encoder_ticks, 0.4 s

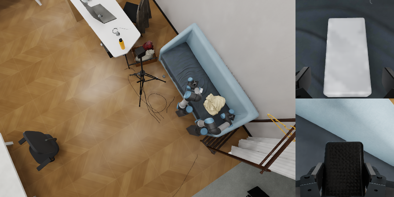R joints -189 -90 120 -120 -117 52, 436 -258 700, -7 -45 -89, -86 -42 28, 47. L joints -142 -74 126 -141 -129 91, 374 479 599, 39 -50 -78, -79 -61 0, 85. Camera -713 368 3077, 9 15 -98, 86 -52 0
-106,1022,3412,687,717,2634,47,437,1204,3476,443,578,3082,85

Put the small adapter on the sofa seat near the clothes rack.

-83,1330,3347,379,646,2859,20,437,1204,3476,443,578,3082,85
